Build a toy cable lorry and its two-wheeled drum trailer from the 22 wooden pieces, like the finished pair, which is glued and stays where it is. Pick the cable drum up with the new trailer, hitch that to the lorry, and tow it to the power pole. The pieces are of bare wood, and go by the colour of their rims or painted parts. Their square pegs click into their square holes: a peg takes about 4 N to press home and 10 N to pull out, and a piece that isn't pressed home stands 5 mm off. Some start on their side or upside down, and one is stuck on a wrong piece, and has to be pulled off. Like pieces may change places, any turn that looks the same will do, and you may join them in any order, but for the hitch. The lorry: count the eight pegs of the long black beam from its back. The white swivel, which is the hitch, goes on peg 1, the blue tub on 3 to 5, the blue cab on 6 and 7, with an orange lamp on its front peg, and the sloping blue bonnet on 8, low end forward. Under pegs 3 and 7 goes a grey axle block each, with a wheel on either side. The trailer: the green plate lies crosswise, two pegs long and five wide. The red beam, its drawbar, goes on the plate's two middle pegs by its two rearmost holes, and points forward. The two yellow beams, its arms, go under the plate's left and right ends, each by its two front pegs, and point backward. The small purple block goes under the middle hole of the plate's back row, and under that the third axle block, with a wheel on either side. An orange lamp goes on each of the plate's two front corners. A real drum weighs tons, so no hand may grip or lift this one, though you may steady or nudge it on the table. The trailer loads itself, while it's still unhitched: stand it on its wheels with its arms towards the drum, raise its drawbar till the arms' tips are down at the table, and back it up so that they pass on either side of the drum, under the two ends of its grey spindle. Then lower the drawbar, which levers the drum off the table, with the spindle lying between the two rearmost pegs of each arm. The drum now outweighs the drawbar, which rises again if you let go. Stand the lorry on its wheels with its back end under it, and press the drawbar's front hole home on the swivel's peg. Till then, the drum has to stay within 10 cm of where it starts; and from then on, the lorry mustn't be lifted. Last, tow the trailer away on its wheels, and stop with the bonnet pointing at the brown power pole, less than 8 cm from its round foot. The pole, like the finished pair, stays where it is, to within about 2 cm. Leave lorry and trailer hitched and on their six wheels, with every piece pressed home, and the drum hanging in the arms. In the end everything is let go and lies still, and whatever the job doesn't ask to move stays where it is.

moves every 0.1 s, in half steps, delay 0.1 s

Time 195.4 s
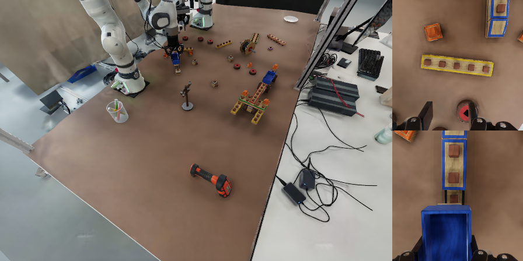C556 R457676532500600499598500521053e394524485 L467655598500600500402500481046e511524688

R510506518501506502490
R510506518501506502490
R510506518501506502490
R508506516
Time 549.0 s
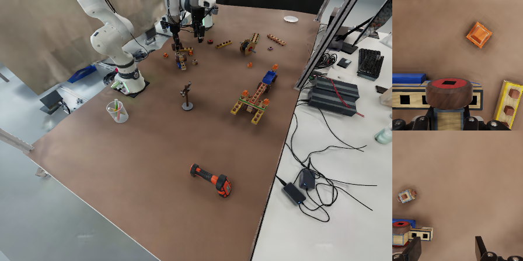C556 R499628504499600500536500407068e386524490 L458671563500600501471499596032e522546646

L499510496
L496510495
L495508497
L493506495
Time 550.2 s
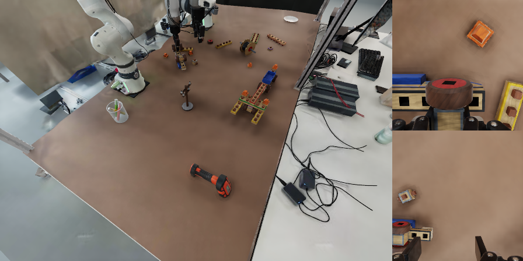C556 R499628504499600500536500407068e386524490 L458672563500600501472499596032e522547645

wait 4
L499498498
L500500500
hold
L500502500
hold
hold
L498502501
hold
L498502501
L500502500
hold
L500502500
L500502500
L500504500
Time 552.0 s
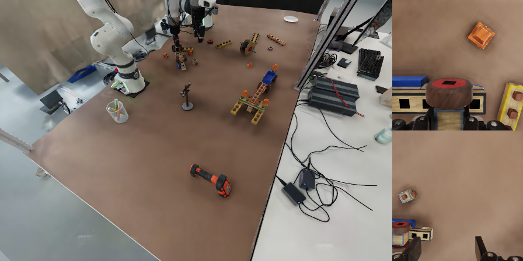C556 R499628504500600500536500407068e386524490 L458673563500600501472499596032e522547644

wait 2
L500504500
L500504500
L500504500
hold
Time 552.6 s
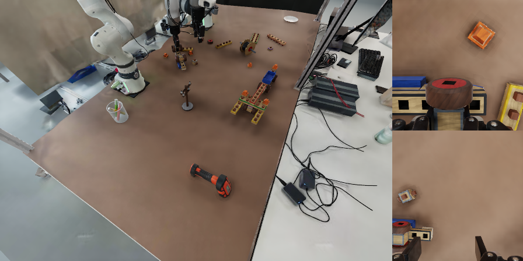C556 R499628504499600500536501407068e386524490 L458674563500600501472499596032e522548644

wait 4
L500502500
L500504500
L500506500
L500508500
L501514502
L501518504
L501524504
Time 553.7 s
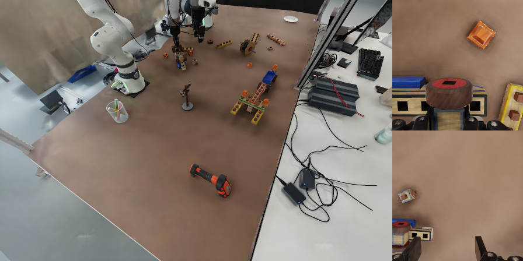C556 R499628504499600500536501407068e386524490 L458674563500600501472499596032e522548644

L502528506503500500490
L504532507
L503534510
L503536510
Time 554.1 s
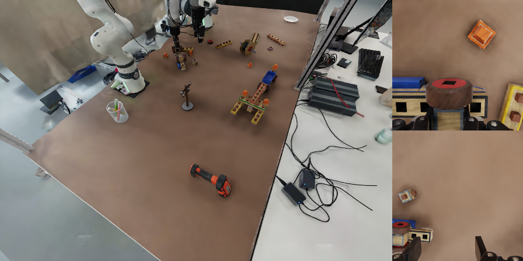C556 R499628504499600500536501407068e386524490 L458675563500600501473499596032e521548644

L503542513506498501490
L503542513499500498490
L503540513495500497490
L504538515496500501490
L506538516498498507490
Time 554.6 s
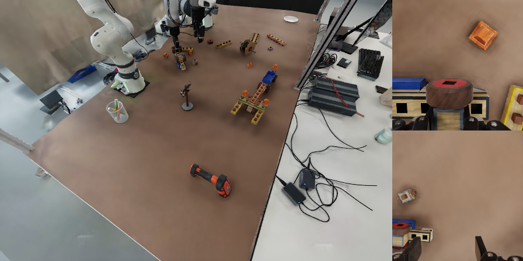C556 R499628504499600500536501407068e386524490 L457676562501600499473502596032e521548643

L510536518503498510490
L511536517509498511490
L511536517513498510490
L511536517518498509490
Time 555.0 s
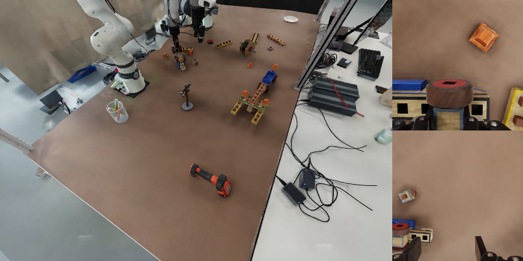C556 R499628504499600500536501407068e386524490 L457676562500600497473503596032e521548644

L510536518519498505490
L508536516521500500490
L508536516520500496490
L508538516518500493490
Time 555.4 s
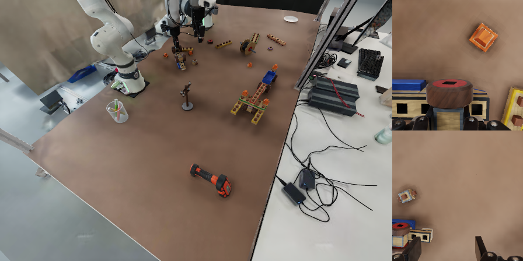C556 R499628504499600500536501407068e386524490 L457676562499600499472500596032e521549643

L508538516512500493490
L508536516508500491490
L508536516502500493490
L510536518498500494490
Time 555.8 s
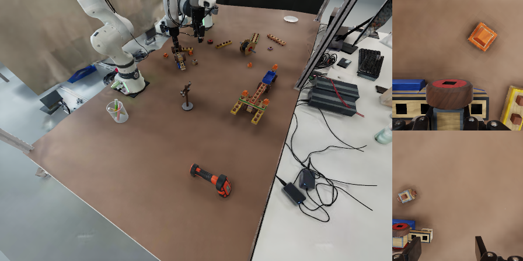C556 R499628504499600500536501407068e386524490 L457676562502600501473500596032e520549643

L510536518497498500490
L513536518495498504490
L513536518502498506490
L514536517509498508490
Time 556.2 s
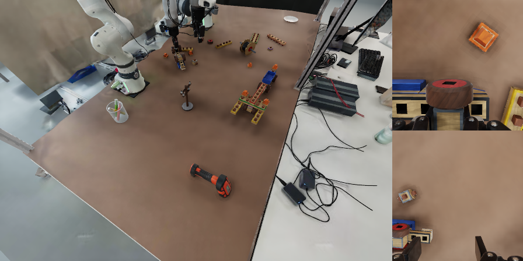C556 R499628504499600500536501407068e386524490 L457676562503600498473502596032e519549643

L513536518511498507490
L513536518511498507490
L511536517511500507490
L511536517511500507490
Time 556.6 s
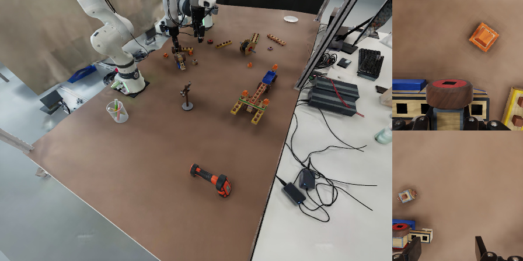C556 R499628504499600500536501407068e386524490 L457676562503600498472502596032e519548643

L513530515509500505490
L512522514508500506490
L510516512508500506490
L511510509508500506490
L511504509508500506490
L509498508505500506490
L509494508505500506490
L506492508505502506490
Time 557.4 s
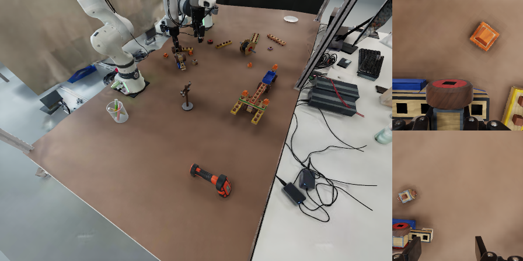C556 R499628504499600500536501407068e386524490 L458676562502600499472502596032e520548643

L505488509505502506490
L501484510505502506490
L499484511505502506490
L497484513505500506490
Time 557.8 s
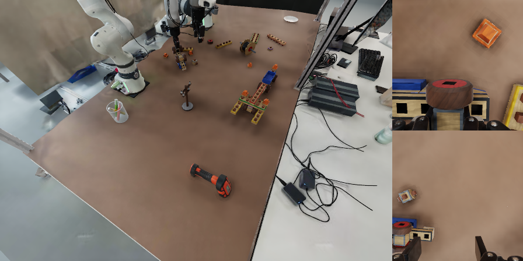C556 R499628504499600500536501407068e386524490 L458676561502600499472502596032e520548643

L497486513505500506490
L497486513504502505490
L497486513504502505490
L497486513504502505490
L499488511
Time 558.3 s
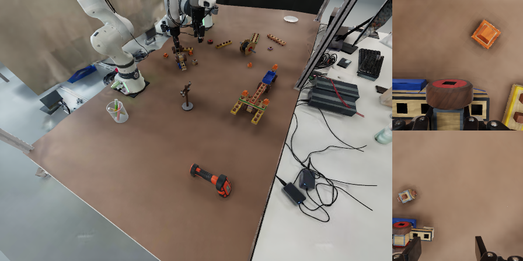C556 R499628504499600500536501407068e386524490 L458675562501600499472501596032e521548644

L502490512
L503494510
L505496509
L506496508
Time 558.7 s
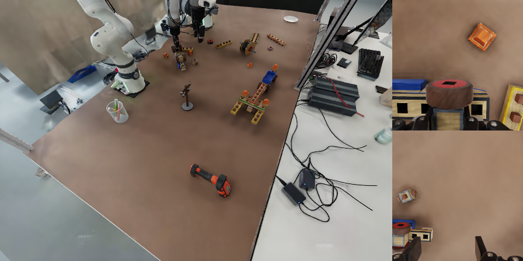C556 R499628504499600500536501407068e386524490 L457675562498600501473499596032e522548644

L505496506
L504496502
L503498500
hold
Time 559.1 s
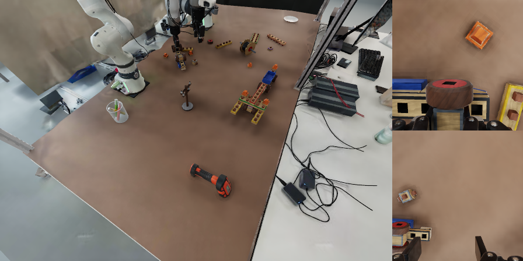C556 R499628504499600500536501407068e386524490 L458674563499600501473499596032e521547645

hold
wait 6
L501510502
L500520503
L500520503
